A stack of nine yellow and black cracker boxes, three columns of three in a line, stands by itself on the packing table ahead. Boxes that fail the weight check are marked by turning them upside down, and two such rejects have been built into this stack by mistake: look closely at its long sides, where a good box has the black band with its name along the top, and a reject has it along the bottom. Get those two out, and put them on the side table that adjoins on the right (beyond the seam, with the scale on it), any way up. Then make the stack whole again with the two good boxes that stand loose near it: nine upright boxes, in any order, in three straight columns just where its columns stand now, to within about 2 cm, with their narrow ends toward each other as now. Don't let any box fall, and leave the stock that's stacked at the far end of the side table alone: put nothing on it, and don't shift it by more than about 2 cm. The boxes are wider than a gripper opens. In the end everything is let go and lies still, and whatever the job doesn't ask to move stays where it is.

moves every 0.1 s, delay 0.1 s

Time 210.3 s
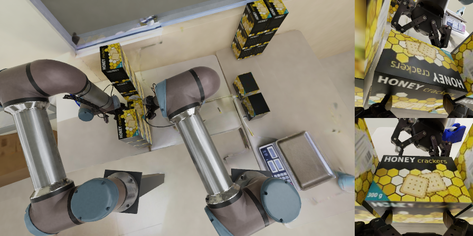C573 R430774346436576489480497598088 L408774339574566486517461410088

R494504498 L504504502
R494504499 L504503502
R494503499 L504503502
R494503498 L505503501
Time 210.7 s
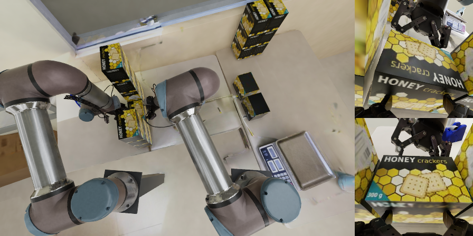C573 R430776346436576489480497598088 L408775339574565486517461410088

R494502498 L505502501
R494502498 L505502502
R494502498 L505502502
R495502498 L505502502
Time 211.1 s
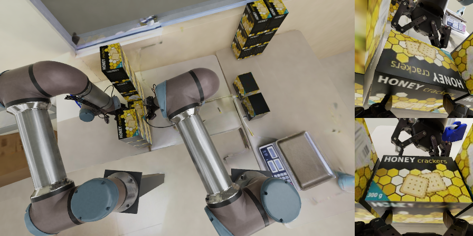C573 R430777346436576489480497598088 L408776339574565486517461410088

R494502498 L505502502
R494502499 L505502502
R495502499 L505502502
R495502498 L505502502
